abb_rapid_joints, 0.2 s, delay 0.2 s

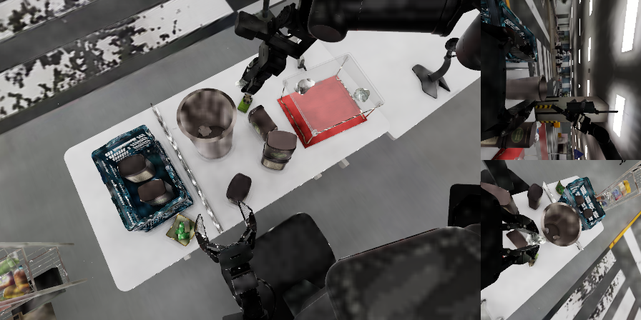R joints 69 -141 -60 -82 -88 43 25, 574 -150 294, 22 42 -88, 82 -57 -6, 29. L joints 51 12 -15 -131 -9 -18 9, 317 106 293, 97 -23 5, -22 -97 -5, 97. Camera 208 104 956, 25 -16 -95, -54 -84 0
T_ROB_R: MoveAbsJ [68.7,-141.1,-60.4,-82.3,-87.7,42.7,24.8], vmax, fine, tool0;
T_ROB_R: g_MoveTo 29.2;
T_ROB_L: MoveAbsJ [51.2,12.5,-15.4,-130.6,-9.4,-18.0,8.8], vmax, fine, tool0;
T_ROB_L: g_MoveTo 96.6;

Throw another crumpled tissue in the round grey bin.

T_ROB_R: MoveAbsJ [71.3,-143.4,-62.4,-83.6,-88.1,37.2,21.7], vmax, fine, tool0;
T_ROB_R: g_MoveTo 0.0;
